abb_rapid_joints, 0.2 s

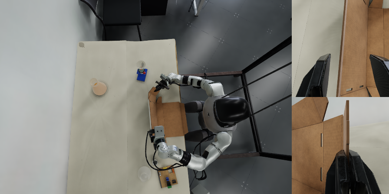R joints -16 -33 -6 36 54 -13 66, 322 -226 86, 81 55 19, 58 -76 -28, 2. L joints -92 53 -59 22 -37 29 -66, 363 48 194, 12 -66 -74, -99 -4 -13, 44. Camera 417 89 1143, -2 -25 -97, -100 10 0
T_ROB_R: MoveAbsJ [-15.7,-33.2,-5.9,36.3,53.9,-12.9,65.9], vmax, fine, tool0;
T_ROB_R: g_MoveTo 2.3;
T_ROB_L: MoveAbsJ [-91.9,52.8,-59.4,22.1,-36.8,29.4,-66.5], vmax, fine, tool0;
T_ROB_L: g_MoveTo 44.0;

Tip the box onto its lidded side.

T_ROB_R: MoveAbsJ [-17.0,-31.9,-6.3,41.0,53.0,-17.6,69.3], vmax, fine, tool0;
T_ROB_R: g_MoveTo 0.0;
T_ROB_L: MoveAbsJ [-91.5,51.0,-59.5,23.0,-36.2,27.2,-66.0], vmax, fine, tool0;
T_ROB_L: g_MoveTo 43.7;
